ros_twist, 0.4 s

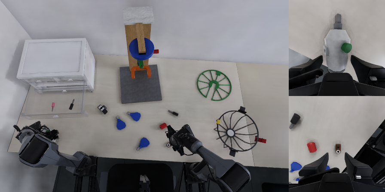R 139 -172 75, 2 2 -100, -89 -45 -3, 48. L 108 527 34, -1 -1 -100, 56 -83 0, 84. Camera -6 -3 1088, 37 0 -93, 6 -100 2

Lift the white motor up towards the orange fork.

right_twist: {linear: {x: 0.000, y: 0.000, z: 0.000}, angular: {x: 0.00, y: 0.00, z: 0.00}}
right_gripper: {position: 0.048}
left_twist: {linear: {x: 0.000, y: 0.000, z: -0.002}, angular: {x: 0.00, y: 0.00, z: 0.00}}
left_gripper: {position: 0.084}
